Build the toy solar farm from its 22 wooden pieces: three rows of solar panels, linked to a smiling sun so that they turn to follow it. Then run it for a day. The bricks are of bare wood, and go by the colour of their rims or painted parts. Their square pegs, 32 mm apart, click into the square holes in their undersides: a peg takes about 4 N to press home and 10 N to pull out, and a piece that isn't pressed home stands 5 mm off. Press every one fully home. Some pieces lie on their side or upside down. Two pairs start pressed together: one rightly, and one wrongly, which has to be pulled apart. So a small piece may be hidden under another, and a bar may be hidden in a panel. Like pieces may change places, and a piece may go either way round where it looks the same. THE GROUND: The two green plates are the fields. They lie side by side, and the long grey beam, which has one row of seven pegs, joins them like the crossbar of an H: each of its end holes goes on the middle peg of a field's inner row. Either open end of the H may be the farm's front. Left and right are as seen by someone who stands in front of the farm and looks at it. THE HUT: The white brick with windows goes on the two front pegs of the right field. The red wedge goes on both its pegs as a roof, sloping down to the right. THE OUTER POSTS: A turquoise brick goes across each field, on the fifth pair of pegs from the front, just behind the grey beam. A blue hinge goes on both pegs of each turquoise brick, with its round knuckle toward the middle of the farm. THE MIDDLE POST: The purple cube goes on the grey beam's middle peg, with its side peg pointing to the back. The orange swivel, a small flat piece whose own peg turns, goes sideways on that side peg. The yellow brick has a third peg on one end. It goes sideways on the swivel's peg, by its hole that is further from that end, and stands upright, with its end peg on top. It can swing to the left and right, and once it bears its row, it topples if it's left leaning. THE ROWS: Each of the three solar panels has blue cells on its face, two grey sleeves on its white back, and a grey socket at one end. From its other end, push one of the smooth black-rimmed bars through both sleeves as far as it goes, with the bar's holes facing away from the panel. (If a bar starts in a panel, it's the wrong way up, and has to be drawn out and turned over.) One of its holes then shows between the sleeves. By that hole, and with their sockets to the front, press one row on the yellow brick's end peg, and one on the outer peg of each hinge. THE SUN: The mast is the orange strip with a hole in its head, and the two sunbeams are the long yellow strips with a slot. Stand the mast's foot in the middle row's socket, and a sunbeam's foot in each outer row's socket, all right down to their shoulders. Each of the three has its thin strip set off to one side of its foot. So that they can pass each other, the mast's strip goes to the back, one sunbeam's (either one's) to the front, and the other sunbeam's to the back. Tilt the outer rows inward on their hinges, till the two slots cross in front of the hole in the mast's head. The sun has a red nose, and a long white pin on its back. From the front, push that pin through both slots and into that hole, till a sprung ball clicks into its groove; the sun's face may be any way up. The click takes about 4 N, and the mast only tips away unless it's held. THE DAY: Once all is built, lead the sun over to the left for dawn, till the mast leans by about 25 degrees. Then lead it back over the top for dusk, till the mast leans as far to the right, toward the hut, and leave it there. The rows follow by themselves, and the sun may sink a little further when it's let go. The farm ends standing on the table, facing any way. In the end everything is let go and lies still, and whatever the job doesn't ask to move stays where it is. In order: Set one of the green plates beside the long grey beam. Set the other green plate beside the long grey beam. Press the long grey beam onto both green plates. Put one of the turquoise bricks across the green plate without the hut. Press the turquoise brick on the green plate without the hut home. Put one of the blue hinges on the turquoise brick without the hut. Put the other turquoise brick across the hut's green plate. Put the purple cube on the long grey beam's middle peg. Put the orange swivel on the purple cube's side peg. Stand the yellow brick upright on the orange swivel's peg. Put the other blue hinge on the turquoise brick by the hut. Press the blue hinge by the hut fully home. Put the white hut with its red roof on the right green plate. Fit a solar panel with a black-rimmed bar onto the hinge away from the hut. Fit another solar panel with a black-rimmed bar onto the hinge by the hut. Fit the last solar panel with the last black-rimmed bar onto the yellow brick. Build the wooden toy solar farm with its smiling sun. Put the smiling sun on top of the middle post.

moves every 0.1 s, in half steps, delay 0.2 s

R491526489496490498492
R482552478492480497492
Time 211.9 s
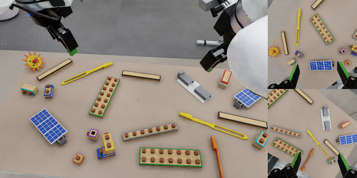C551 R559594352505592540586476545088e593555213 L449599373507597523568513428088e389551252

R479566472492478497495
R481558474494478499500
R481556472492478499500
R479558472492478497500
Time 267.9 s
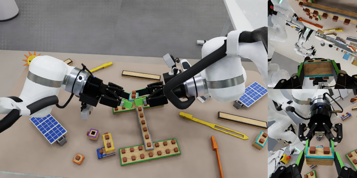C551 R501640355403525493506548587071e586555264 L500643353593528476508549587064e400554281

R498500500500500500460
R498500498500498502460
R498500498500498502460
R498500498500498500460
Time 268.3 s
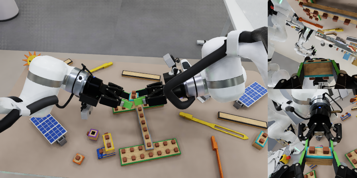C551 R501640356403525493506548587064e586555264 L500643353593528476508549587064e400554281

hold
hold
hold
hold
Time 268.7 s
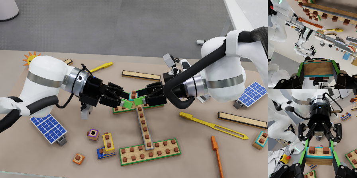C551 R501640356403525493506548587064e586555264 L500643353593528476507549587064e400554281

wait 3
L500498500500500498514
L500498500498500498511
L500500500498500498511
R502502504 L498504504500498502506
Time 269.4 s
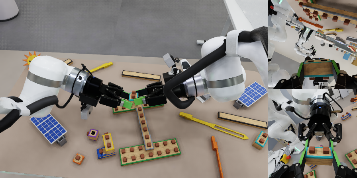C551 R500640355403525492505548587064e586555264 L500643353593527476508549587066e400554281

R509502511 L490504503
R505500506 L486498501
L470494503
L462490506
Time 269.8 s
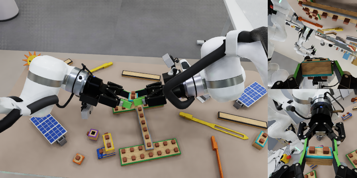C551 R500640355403525492505548587064e586555264 L500643354593527476508549587075e400554281

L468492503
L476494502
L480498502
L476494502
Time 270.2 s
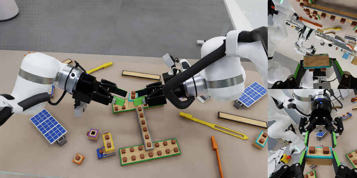C551 R500640355403525492505548587064e586555264 L495641355593527477507549587075e398553280

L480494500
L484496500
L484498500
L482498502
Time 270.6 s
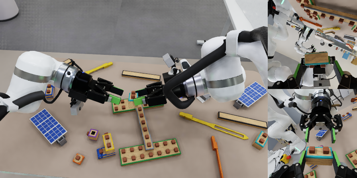C551 R500640355403525492505548587064e586555264 L491640356593527477507549587075e397553279

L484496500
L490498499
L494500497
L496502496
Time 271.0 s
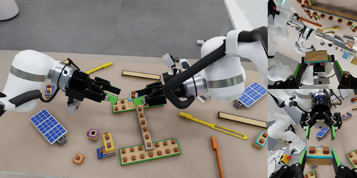C551 R500640356403525492505548587064e586555264 L489639357593527477508549587075e396553279

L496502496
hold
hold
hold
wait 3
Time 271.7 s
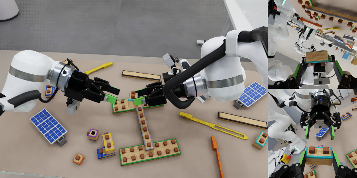C551 R500640356403525492505548587064e586555265 L488639356593527476508549587075e396553279

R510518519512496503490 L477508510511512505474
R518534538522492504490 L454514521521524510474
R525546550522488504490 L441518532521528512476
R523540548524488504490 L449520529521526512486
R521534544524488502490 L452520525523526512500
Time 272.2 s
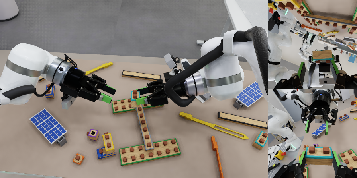C551 R503645361403524491502539592064e583557270 L482641359589534470515541590058e396554281

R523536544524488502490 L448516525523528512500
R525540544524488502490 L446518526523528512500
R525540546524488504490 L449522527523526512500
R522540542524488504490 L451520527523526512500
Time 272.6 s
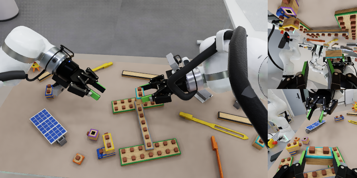C551 R508653371404525488493521598064e579564282 L470645364578548460530527591048e398556287

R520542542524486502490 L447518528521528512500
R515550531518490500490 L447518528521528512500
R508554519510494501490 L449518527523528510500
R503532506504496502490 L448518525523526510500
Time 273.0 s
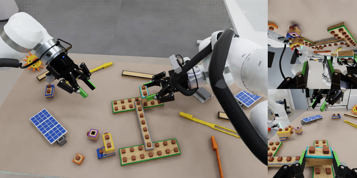C551 R512663380405526485485503599064e577573293 L459649369565562455547514587048e400558292

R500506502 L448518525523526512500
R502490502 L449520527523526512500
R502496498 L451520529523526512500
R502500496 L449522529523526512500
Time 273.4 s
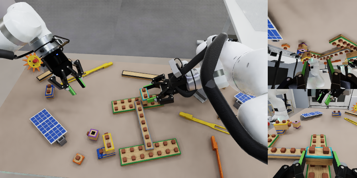C551 R513668382405525484483499599064e576577298 L447653374550574456563504578048e400559294

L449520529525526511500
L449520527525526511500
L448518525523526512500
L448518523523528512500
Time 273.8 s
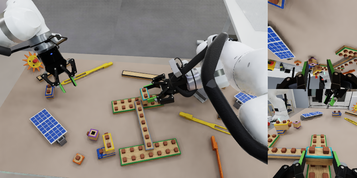C551 R513668382405526484483500599064e576577297 L435657381535586462577497564048e400559294

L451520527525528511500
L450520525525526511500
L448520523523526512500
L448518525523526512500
